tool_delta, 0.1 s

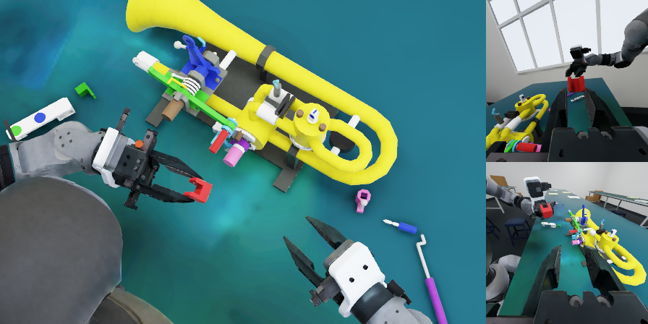R 70 748 193, -64 17 75, 75 -6 65, 33. L -67 737 250, 90 -17 -39, -37 14 -92, 23. Camera 949, 0 93 36, 100 0 0

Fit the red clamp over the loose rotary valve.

R500500500500500500499 L505508499510516481483
